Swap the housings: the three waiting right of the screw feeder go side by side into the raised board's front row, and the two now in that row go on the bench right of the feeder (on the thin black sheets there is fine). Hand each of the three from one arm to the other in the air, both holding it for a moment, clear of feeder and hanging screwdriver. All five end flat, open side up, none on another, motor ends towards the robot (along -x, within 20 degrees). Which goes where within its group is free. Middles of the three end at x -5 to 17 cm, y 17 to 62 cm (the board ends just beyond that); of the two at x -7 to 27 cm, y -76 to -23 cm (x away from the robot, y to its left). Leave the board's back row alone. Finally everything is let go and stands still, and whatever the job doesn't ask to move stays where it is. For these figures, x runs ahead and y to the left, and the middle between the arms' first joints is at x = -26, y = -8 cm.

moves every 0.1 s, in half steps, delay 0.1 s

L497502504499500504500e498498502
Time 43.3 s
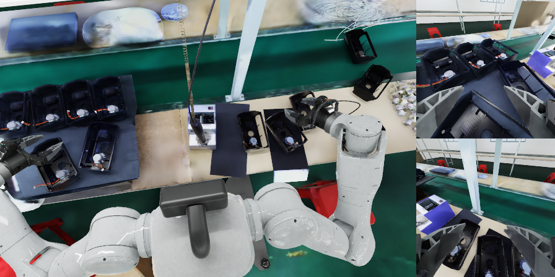C571 R577681349457558569585502552079e599674233 L353684314531558575594496465079e384672212

L489504514497502514500e493492507
L480506529495504527500e485482513
L471502543496506542500e478472518
L462496558495510556500e473464523
L457484571495514568500e467454530
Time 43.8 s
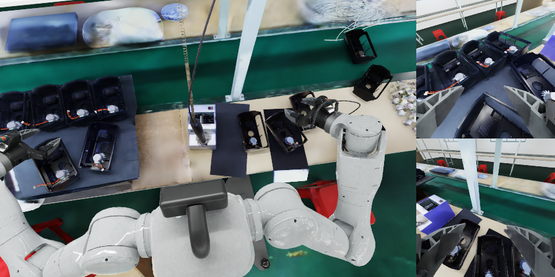C571 R577681349457558569585502552079e599674233 L345685322513568572590523462079e380666215

L457466583497518577500e467444534
L463448593500524584500e467436534
L477428604502532590500e470426537
L502412613506540595500e474418538
L532404616507550597500e478412536
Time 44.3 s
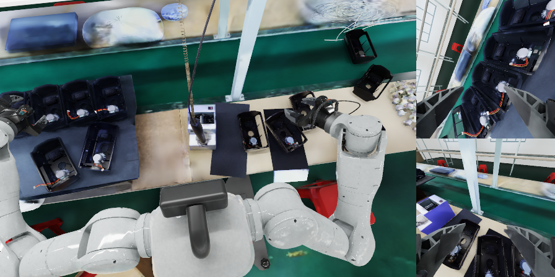C571 R577681349457558569585502552079e599674233 L336668347476561576536578449079e373650224

L567410613503558596500e484406538
L599426599500564592500e493402535
L628456583495572585500e502402533
L638490554487576577500e511396527
L636524523477576573500e520394524
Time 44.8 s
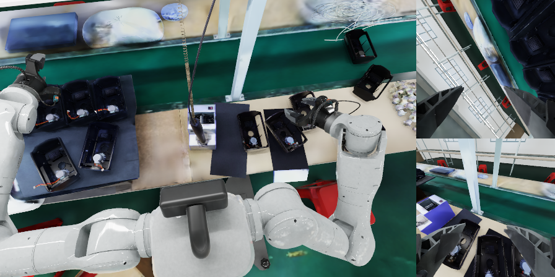C571 R577681349457558569585502552079e599674233 L362651372487542590438567460079e372625233

L621560487469572563500e527400520
L597586452461566553500e534404515
L565600421452558546500e541408510
L533600394447550538500e544416507
L504590376445538532500e546422503
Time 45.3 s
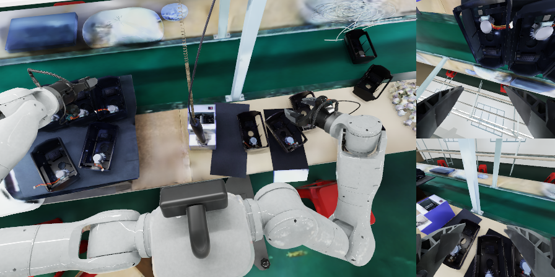C571 R577681349457558569585502552079e599674233 L385671358512572569402520496079e380601237

L481574368445526528500e549432502
L469556367449518522500e547440499
L464540373454510517500e544450496
L463524387461504513500e540458496
L468512406467500510500e533468496
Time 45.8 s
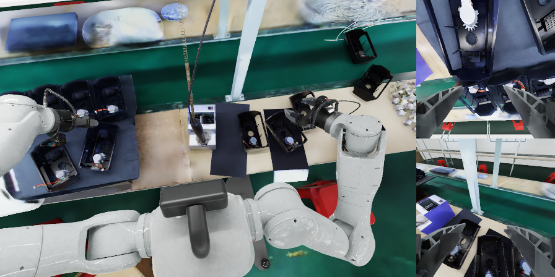C571 R577681349457558569585502552079e599674233 L379684326505595530400503508079e390587237

L475504430478498508500e525478497
L486502458487498504500e515486497
L495502483e506496499
L499500496
hold
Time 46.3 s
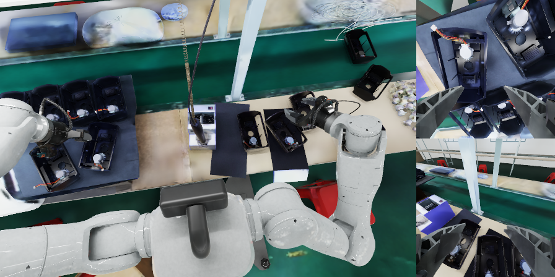C571 R577681349457558569585502552079e599674233 L376685316502598519400500507079e394583236

hold
hold
L498516500502502500460
L500532498504502501460
L505558493502502498468e494506519
L507572493500502498487e488512528
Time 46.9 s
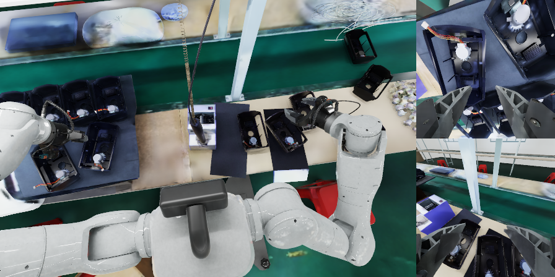C571 R577681349457558569585502552079e599674233 L376690317501597522400500508038e392585237

L502570490
L505558495
L504542499
L504534499
L504520499500500498467
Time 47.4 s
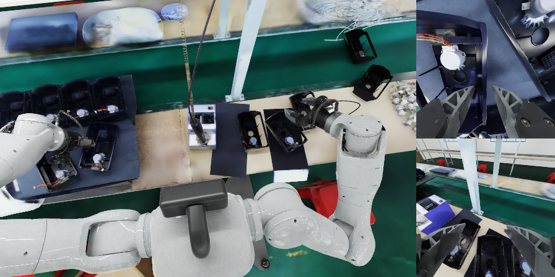C571 R577681349457558569585502552079e599674233 L376703316501598521400500508034e389588242

L502508498500500498467
L502502500500500500481
L500502500500500500485
L500502500500500500485
L500502498500500500485
R477498504498496498460 L500478500
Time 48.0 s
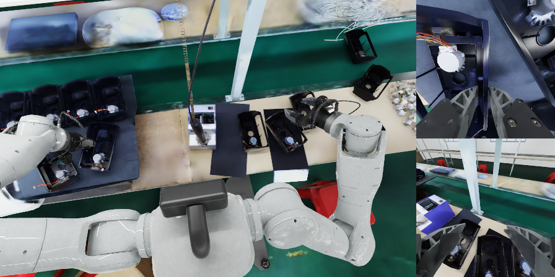C571 R577681349457558569585502552079e600673235 L376704316502598521400500508017e390588242

R454496507495492495460 L502452500
R411488517493482493460 L501412504
R383486524494478491475e536460566 L501388504
R366482528496476491488e539442579 L530402524504484503490
R364488528496476491500 L560426545504470503490
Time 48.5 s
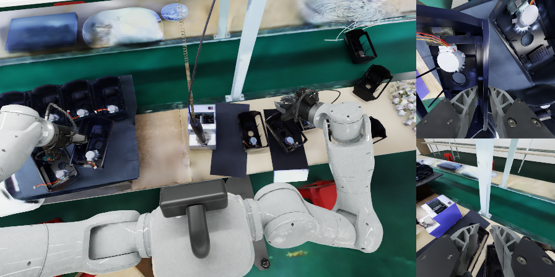C571 R555679354452564560578500562022e605664246 L378685317501598521400500501017e399580241

R365486532498478491500 L603466555500462500490e606440570
R366484537500478492500e529360608 L616494564498456502490e637442603
R368480539502478492500e511228606 L624512563493452503490e649462613
R382492540500482488500 L629516569494450501490e656484607
R383498544499484485500e407254618 L632516573496448499490e658504599
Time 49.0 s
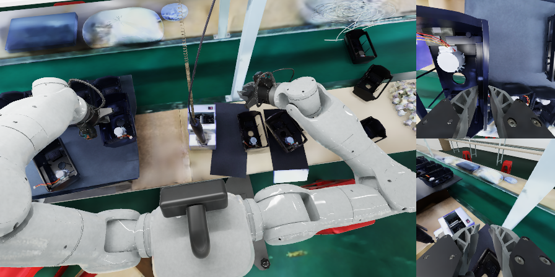C571 R520672363443564551566499576022e606631272 L405681332495598520408503462017e425571256

R369506543499482485500e386342624 L633516582500446500490e650522585
R365504540502482490500 L632516585500446500490e626534574
R369500541501482494500 L633516588500446498490e595542568
R371494542503482495500 L629514591503450496490e559544563
R376492540503484496500 L621514589505456495490
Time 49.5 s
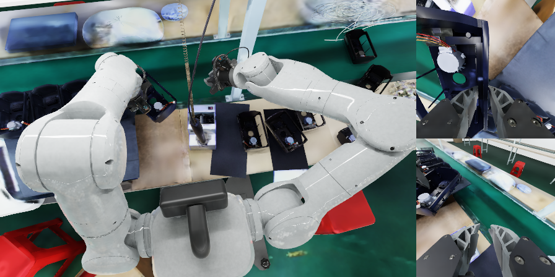C571 R488671374441568544553493584022e583599295 L435684352487598516437504422017e451577274

R404494530500488498500 L588510569505468495490
R431496521500492498500 L561508551505478497490e489526536
R467500512e478510520 L527504528502490498490e478512520
R487502502e498510510 L518502510
L504498501
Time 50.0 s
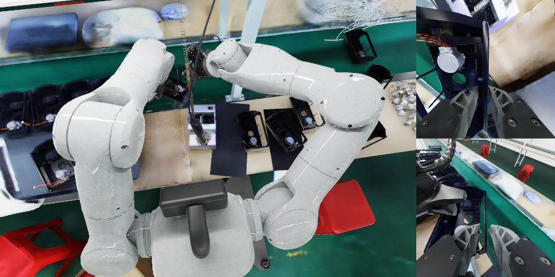C571 R473670379439568540548492587022e568598305 L448686363487598516452508412017e453583283

L504498503
L504498503
L502498502
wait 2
R483514513
R465528524
R447544530500498502500
R440550535
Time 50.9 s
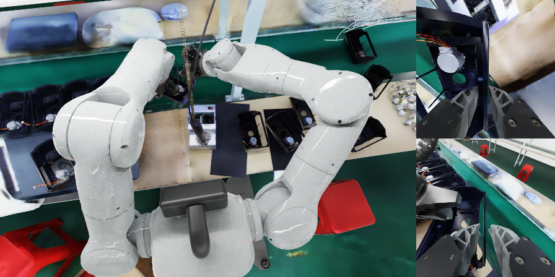C571 R467674383438568541548491587022e563601309 L449686363487598516452508413017e453583283

R452544525
R462532517
R480516508500500502477
R492506500500500502477
R496500499500500500490
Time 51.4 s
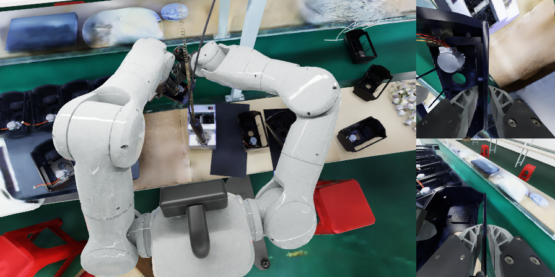C571 R460681387438568540548492588006e555605315 L448686363487598516452508413017e453583283

R498500500500500500495
R498498500500500500495
R498498500500500500495
L502500498500500500518
L502500498500500500518
L502500500500500500514
L500500500e473498503
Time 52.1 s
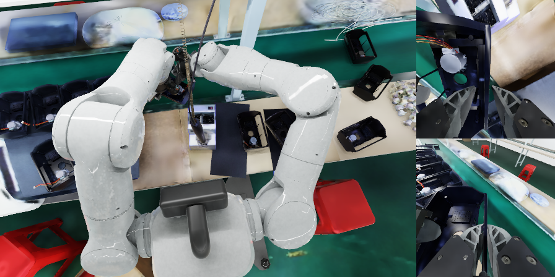C571 R459681387438568540547492588006e555605315 L449686363487598517452509413033e452583282

L496470497e465486491
L499442496
R524500493500502502495 L496422501504498499500
R548500483500504502495 L494420501
R590504467498510500495 L494450501
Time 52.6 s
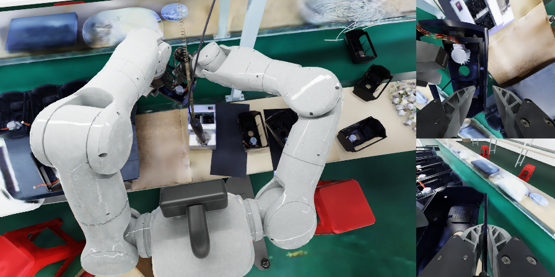C571 R464681386438567541549493587006e561605312 L448673361488598516453509412033e448580279

R617504456498512502494 L497480504e480496498
R633502449498514502495 Le481500504
R635502447498514502495
R635500445497514504495e626532411
R635502447497516504495e624554400 L496502499
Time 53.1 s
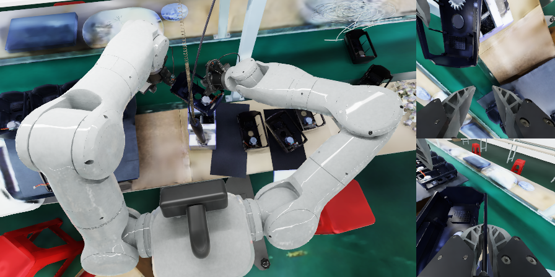C571 R496682374443568546559495581006e586608295 L448670362488598517453510412033e446578277

R633502447497516504495
R631500447497516505495
R629502448499516506495
R626502450500516508495
R618498452500518510495
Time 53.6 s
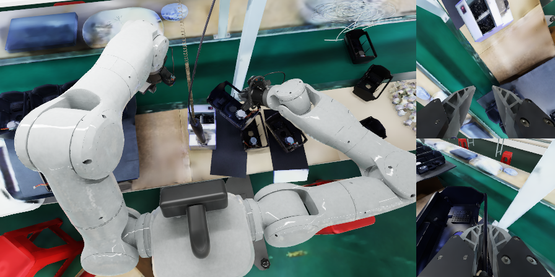C571 R532686360450571551569496573006e609635265 L448671362488598517453510412033e445578277

R629496456502522513495e481650372
R637508456500524508495e480560374
R640524451498522502495
R640528451498522502495
R642530453498524502495
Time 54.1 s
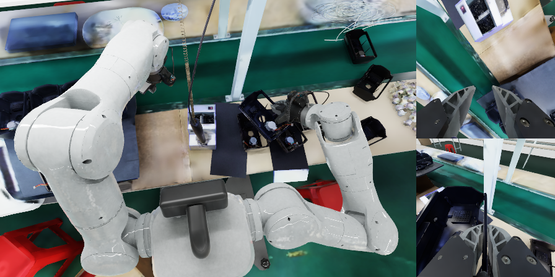C571 R565687349456567560580499559006e606662237 L448671362488598517453510412033e445578277

R642530453498524500495e480486418
R642530455498524500495e481482431
R642534453498524500495 Le489502504
R642536455498524500495 Le489502504
R639536456498526500495
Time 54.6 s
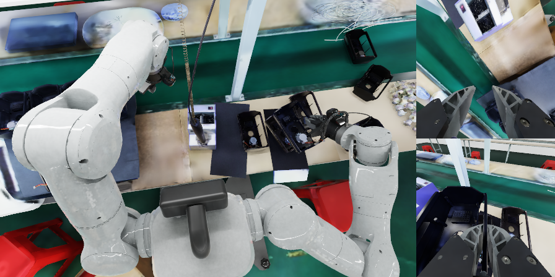C571 R600694338469567568591500542006e601661221 L447671362487598517453510412033e444578277

R639534456498526500495
R639534456500524500495
R639536456500524500495
R631554459498524502495
R622570461498522502495
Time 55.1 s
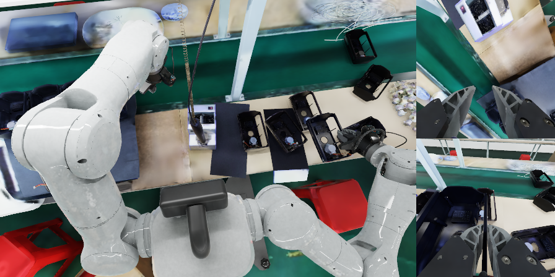C571 R635704328484567573598500521006e599662218 L448671362488598517453510412033e444578277

R574602476500512502495
R537626487500506500495
R507616495
R498594500
R497562504
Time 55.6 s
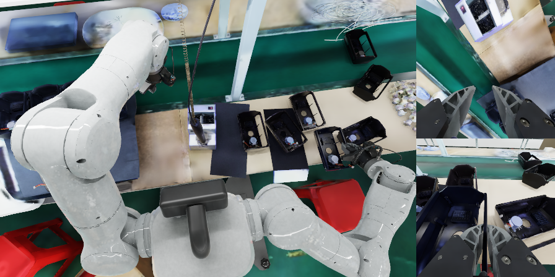C571 R646729324489566574599500515006e599666223 L448671362488598517453510412033e444578277

R498542502
R497518504500500500517
R498506502500500500517
R498500500500500500512
hold
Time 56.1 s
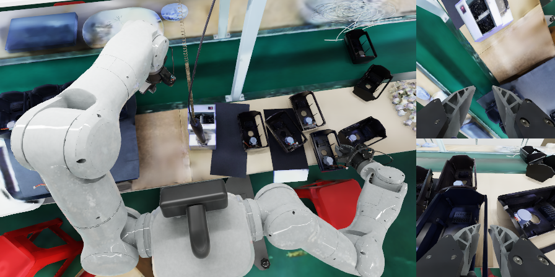C571 R646734325489566574599500515021e599668225 L448671362488598517453510412033e444578277

hold
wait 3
R501476496
R502450492
R498422500500498500500
R495408507498496500500
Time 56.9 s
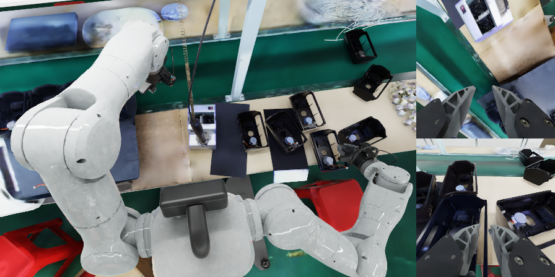C571 R646726324489567574599501514021e600666225 L448671362488598517453510412033e444578277

R478438557498490498500
R461476602498486498500
R450502629498484500500
R451512631498484500500
R461514604498488500500
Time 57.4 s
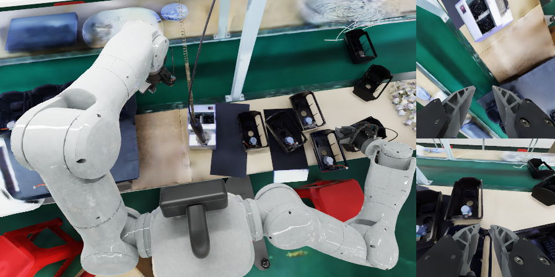C571 R638719347482569571597500525021e605662235 L448671362488598517453510412033e444578277

R473508576500490500500
R488506538
R497500514
hold
hold
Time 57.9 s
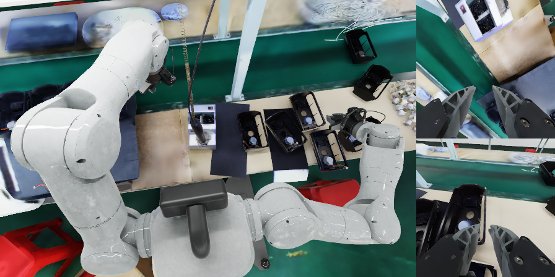C571 R634720357479569570596500529021e608661247 L448671362488598517453510412033e444578277

hold
R494508519504500501500
R489518536506500501500
R478530557510500502500
R475536575514500503500
R476542571510500502500
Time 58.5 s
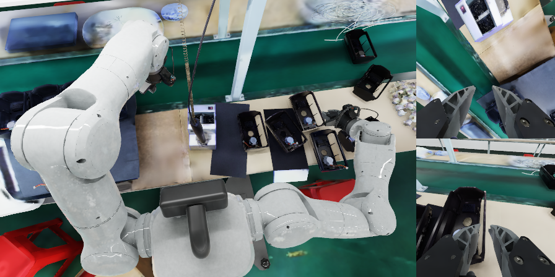C571 R631726367478563574596499528021e607663253 L448671362488598517453510412033e444578277

R481540564
R484532548
R487522536
R494510519502498500478
R496502507502498500478
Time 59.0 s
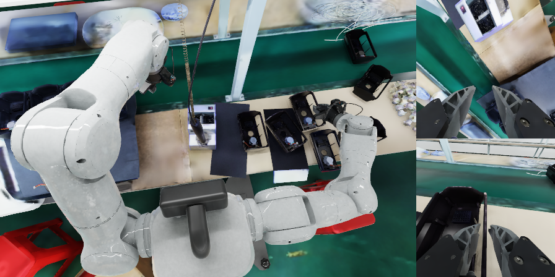C571 R628734377478562576596499529009e604668263 L448671362488598517453510412033e444578277

R500500500500500500491
R498500500500500500494
R500500500500500500494
R500500500500500500494
hold
R500476500
R500450500
R500404502
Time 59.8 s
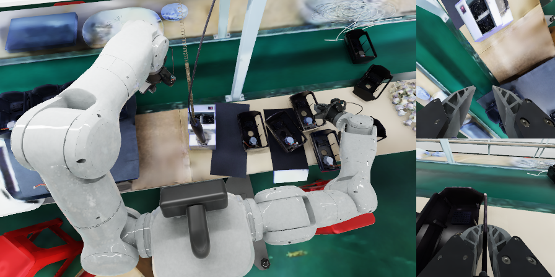C571 R627729377478562576596500528006e605666262 L448671362488598517453510412033e444578277

R498378500
R464378489500492498494
R429392476498486498494
R395424463496482497494
R378444457496480497494
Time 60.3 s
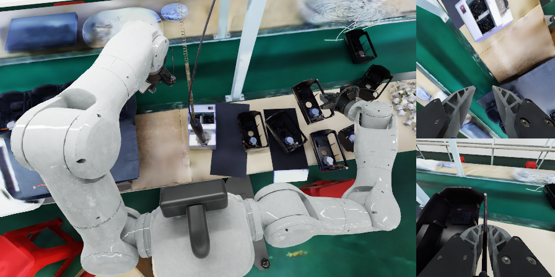C571 R615702374473563573594499535006e609659252 L448671362488598517453510412033e444578277

R368460455496478497494
R368460457498476498494
R365464461498478498494
R364464467498478498494
R358464476498478498494
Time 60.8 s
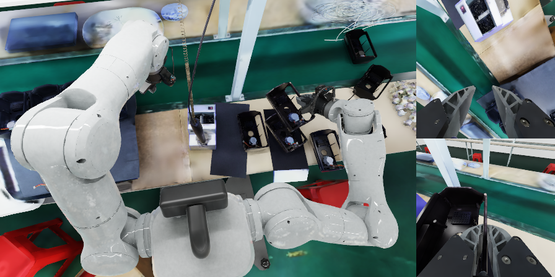C571 R581693363461566564585499552006e608661246 L448671362488598517453510412033e444578277

R359466482498478498494
R353470489500476498494
R356472496500478498494
R354474504501480496494e518428573
R355476510501478496494e519378589
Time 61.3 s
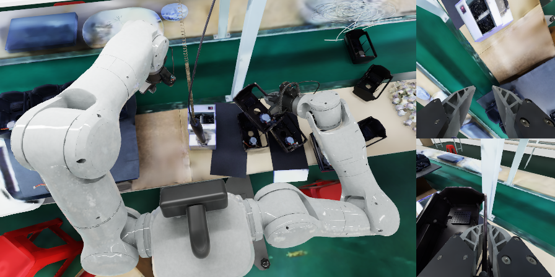C571 R545685362451566557576500566006e608651257 L448671362488598517453510412033e444578277

R358486515499478494494
R367490524502482492494
R375498532502484488494
R373510536500482488494
R367508543502482492494
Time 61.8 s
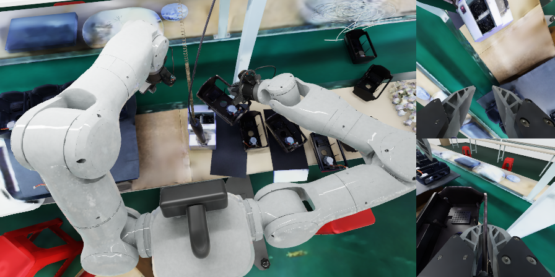C571 R509681369444567549564497577006e598613284 L448671362488598517453510412033e444578277

R366506547503484495494
R366504549503484496494
R364502548503484496494
R366498549503486496494
R370498548502486498494
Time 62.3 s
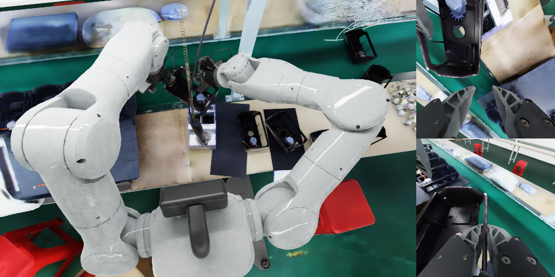C571 R476681381441568543553493585006e571604307 L448671362488598517453510412033e444578277

R401500537502488498494e418524545
R429502527500492498494
R464502515
R487498505
hold
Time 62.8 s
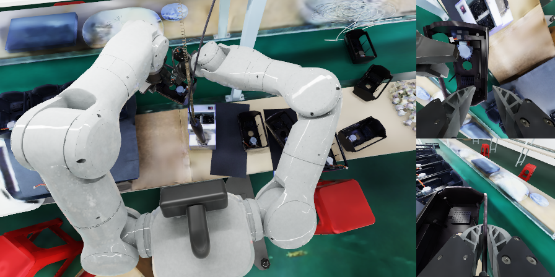C571 R460681387439568540547491588006e556607315 L448671362488598517453510412033e444579278

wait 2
L502520500
L506540501498502500500
L506560499
L508566502
L504556499
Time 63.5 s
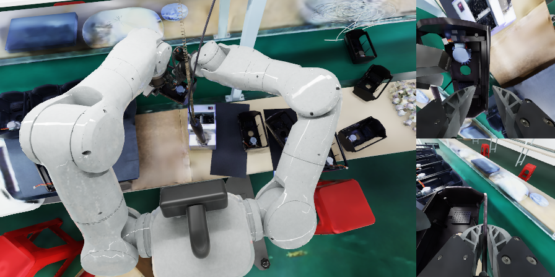C571 R460680387439568540547491588006e556607315 L449680363488598517452510413033e445581281

L503542496498502502500
L500522498498502502467
L500508500500500502467
L498500502500500500481e489502502
L498500502500500500484e489502502
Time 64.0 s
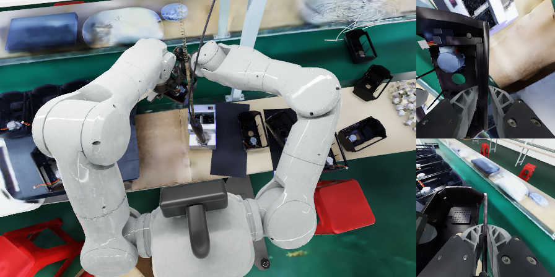C571 R460680387439568540548492588006e556607315 L450686362488598516451508413017e445583284

L500500502500500500484
L500500502500500500484
hold
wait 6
R498500500500500500516
R500500500500500500516
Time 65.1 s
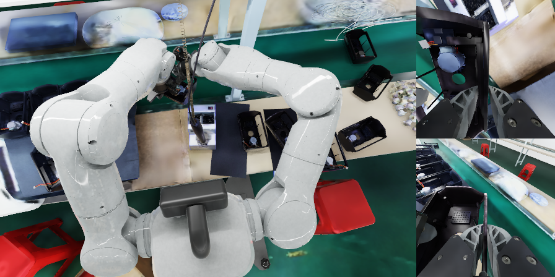C571 R460680387439568540548492588009e556607315 L450686362488598516451508413017e444583284

R500500500500500500513
hold
R514490493
R527480485
R549462477
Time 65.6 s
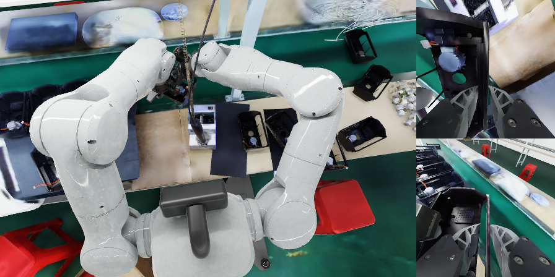C571 R462678385438568539547492588021e559605313 L449686363488598516452508413017e444583283

R561452469
R554456474 L481498482500508502490
R543468478 L460494464497518504490
R525486489 L425490434495530505490
R511496498 L403488415495540505490
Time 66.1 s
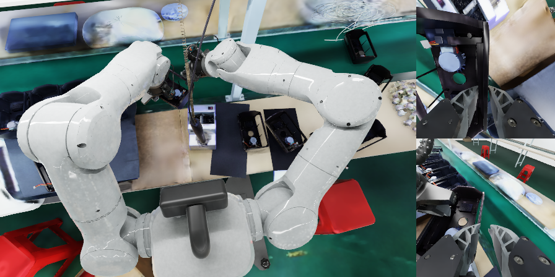C571 R472669379438568540547492588021e570601306 L442685356488598517439506421017e439579277

R504504501 L389488400495542505490
R504504501 L390488397497540504490
R504502501 L391490395498538502490e408476398
L391490395500540500490e396490387
L394492397500540498490
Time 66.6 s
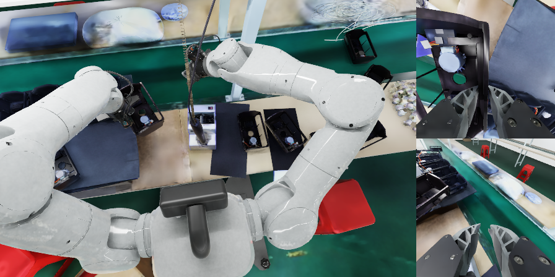C571 R473670379439568540547492588021e570600306 L413682332490598520412501452017e419573254

L394492397500536498490
L397500402503534496490
L400510407503536496490
L436552434503524495490
L468588465503510495490e458540486
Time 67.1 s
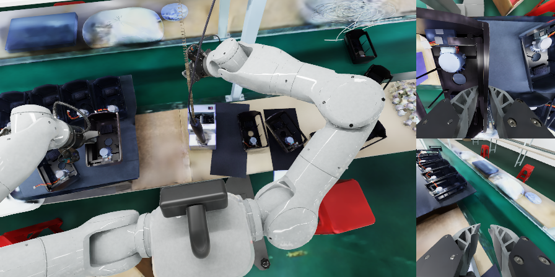C571 R473670379439568540547492588021e570600306 L387685310496597523401500483017e395583228

L494598478e476518530
L499596484
L506570491
L506544491
L503520495498500500518
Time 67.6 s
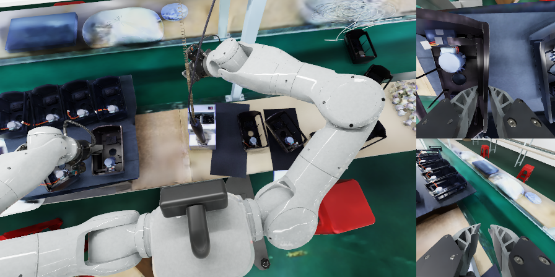C571 R473670379439568540547492588021e570600306 L386703308499597523401502485017e387590229

L503508495498500500518
L503502496500500500514
L503502496
L503502496
hold
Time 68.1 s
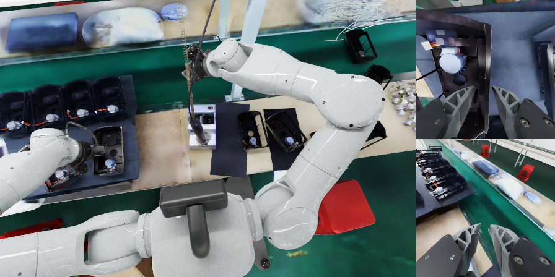C571 R473670379439568540547492588021e570600306 L386704308499597523401502485033e388590229

hold
L500474500
L500448500
L484420499500496500500
L473404495500492500500
L422430482502480502500e545464478
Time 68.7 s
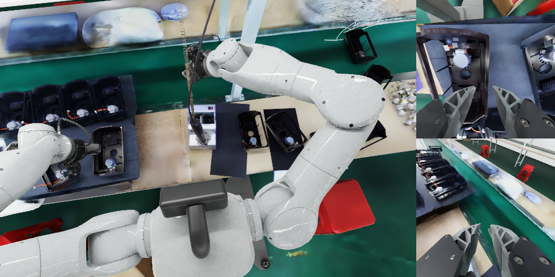C571 R473670379439568540547492588021e570600306 L384691306499598521402503483033e392586226

L382464466500470502500e532474494
L359490451495464503500
L357500451495462503500
L361504450498464502500
L365504451498464500500e490502541
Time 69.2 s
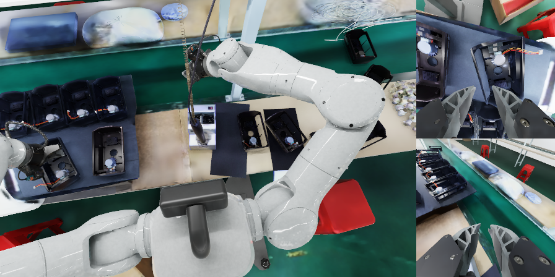C571 R473670379439568540547492588021e570600306 L352686296492598518410501456033e395583226

L394504460498472500500e496494552
L417502467495480503500
L460502484498490502500
L487502495
hold
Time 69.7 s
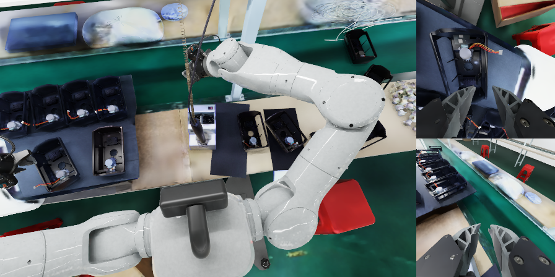C571 R473670379439568540547492588021e570600306 L336687290489598516418500443033e393584231

hold
L498524500
L496546499
L501568496500498500500
L503578496e478520526
L507566497e483518525
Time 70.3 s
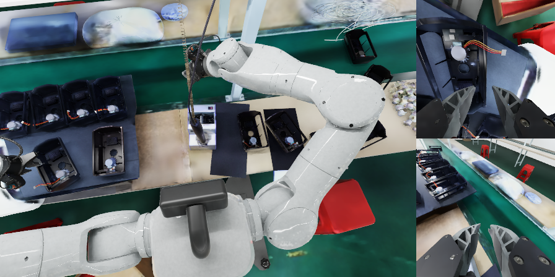C571 R473670379439568540547492588021e570600306 L335698290488598517419500442033e390587233

L505548495
L502524498500500500467
L504508501500502500467
L502502500500500500481
L502502500500500500484
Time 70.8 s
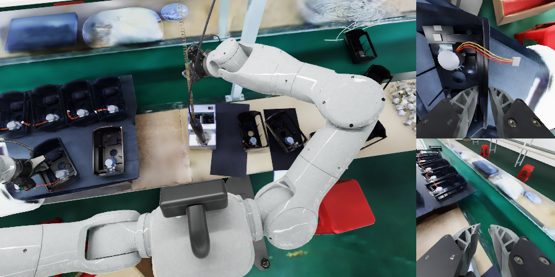C571 R473670379439568540547492588021e570600306 L336704290488598516419500442017e388589236

L502502500500500500484
L502502500500502500484
L502476500
L502450500
L499410504
L501388504
